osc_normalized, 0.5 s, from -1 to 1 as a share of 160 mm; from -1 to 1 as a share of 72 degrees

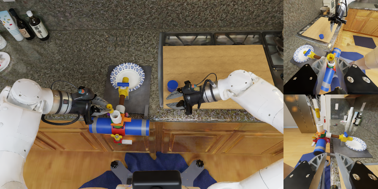R 410 -61 203, 6 86 -50, 100 -7 1, 23. L 350 175 288, 24 -66 -71, -95 -32 -3, 22. Camera -12 0 1031, 49 6 -87, 0 -100 -7

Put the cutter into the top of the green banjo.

[0.000, 0.000, 0.000, 0.000, 0.000, 0.000, 0.46, -0.006, -0.042, -0.046, -0.015, 0.010, -0.008, 1.00]
